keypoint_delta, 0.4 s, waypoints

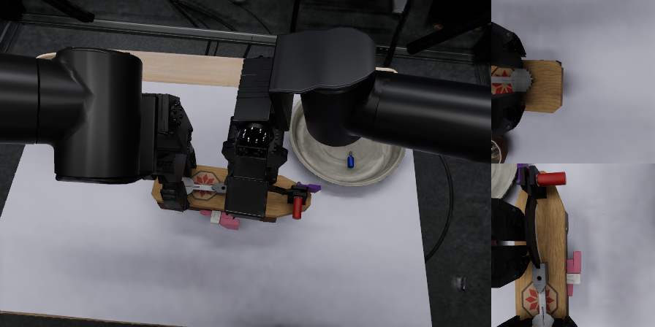R 13 638 259, -1 100 0, -99 -1 14, 6. L -104 638 246, 9 100 1, 11 -2 99, 32. Camera 759, 0 91 41, 100 0 0

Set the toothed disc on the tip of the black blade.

R501505499497500500506500499 L505500500497500467504499531
